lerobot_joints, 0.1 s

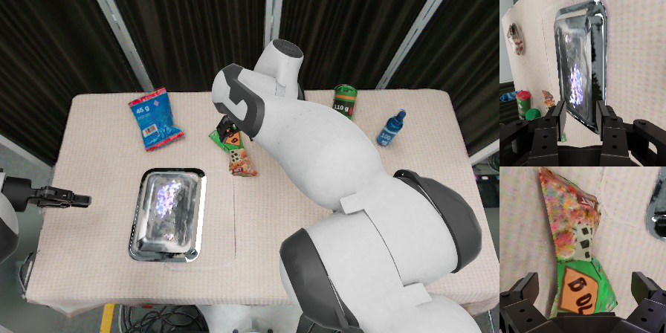R joints 33 46 -13 -87 39 124 113, 617 80 59, -17 33 -93, -33 87 37, 85. L joints 16 28 32 -120 -50 91 -148, 393 442 118, 9 -83 -56, 3 56 -83, 30. Camera 182 29 879, 39 1 -92, 5 -100 1
{"right_j1.pos": 32.6, "right_j2.pos": 46.4, "right_j3.pos": -13.1, "right_j4.pos": -86.6, "right_j5.pos": 38.6, "right_j6.pos": 123.9, "right_j7.pos": 112.6, "right_grip.pos": 100, "left_j1.pos": 16.2, "left_j2.pos": 28.5, "left_j3.pos": 31.9, "left_j4.pos": -120.4, "left_j5.pos": -50.3, "left_j6.pos": 90.7, "left_j7.pos": -148.4, "left_grip.pos": 35}

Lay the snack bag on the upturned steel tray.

{"right_j1.pos": 31.8, "right_j2.pos": 47.8, "right_j3.pos": -11.8, "right_j4.pos": -86.2, "right_j5.pos": 40.7, "right_j6.pos": 126.6, "right_j7.pos": 111.2, "right_grip.pos": 100, "left_j1.pos": 16.2, "left_j2.pos": 28.5, "left_j3.pos": 31.9, "left_j4.pos": -120.4, "left_j5.pos": -50.3, "left_j6.pos": 90.7, "left_j7.pos": -148.4, "left_grip.pos": 36}
